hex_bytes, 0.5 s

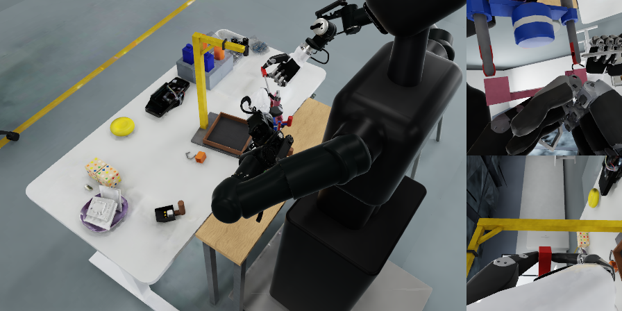R 109 902 1112, -99 -3 -13, -3 100 0, 13, tips -15 127 190, -16 168 199, -26 128 150, -48 134 143, -69 139 137. L 144 851 888, 77 33 55, -52 -17 83, 19, tips 57 136 191, 60 178 200, 60 135 146, 80 139 136, 101 145 128. Camera 1143, 0 78 62, 100 0 0

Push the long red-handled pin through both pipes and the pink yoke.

8008047FD800800800FFF8008008008008008008008008008008008008008008008467F181A800800800FFF800800800800800800800800800800800800800800800
